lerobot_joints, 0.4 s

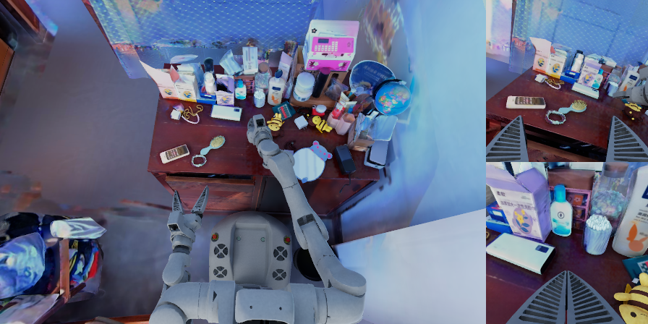R joints -40 4 -24 -83 24 -59 -21, 741 32 64, 75 21 -62, 26 -97 -1, 0. L joints 140 -16 -10 -168 -16 31 -11, 361 264 179, 94 0 -35, 11 -96 27, 119. Camera 77 51 1323, 34 1 -94, 4 -100 0
{"right_j1.pos": -39.9, "right_j2.pos": 3.8, "right_j3.pos": -24.4, "right_j4.pos": -82.7, "right_j5.pos": 23.7, "right_j6.pos": -58.6, "right_j7.pos": -20.9, "right_grip.pos": 0, "left_j1.pos": 140.1, "left_j2.pos": -16.5, "left_j3.pos": -10.2, "left_j4.pos": -167.8, "left_j5.pos": -15.9, "left_j6.pos": 30.9, "left_j7.pos": -11.1, "left_grip.pos": 99}

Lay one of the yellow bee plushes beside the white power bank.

{"right_j1.pos": -43.1, "right_j2.pos": 4.8, "right_j3.pos": -21.1, "right_j4.pos": -92.3, "right_j5.pos": 24.5, "right_j6.pos": -65.4, "right_j7.pos": -26.0, "right_grip.pos": 30, "left_j1.pos": 140.1, "left_j2.pos": -16.5, "left_j3.pos": -10.2, "left_j4.pos": -167.8, "left_j5.pos": -15.9, "left_j6.pos": 30.9, "left_j7.pos": -11.1, "left_grip.pos": 99}
